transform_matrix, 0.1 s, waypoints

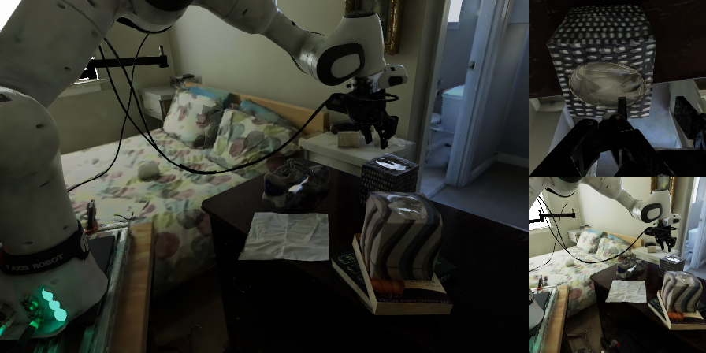R 766 229 186, 29 12 -95, -36 93 1, 49. Camera 267 -551 525, 20 88 -44, 97 -25 -6
matrix: -0.888 -0.357 0.290 0.766 -0.336 0.934 0.122 0.229 -0.314 0.011 -0.949 0.186; gripper: 0.049

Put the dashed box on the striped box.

matrix: -0.885 -0.382 0.268 0.779 -0.367 0.924 0.106 0.236 -0.288 -0.005 -0.957 0.169
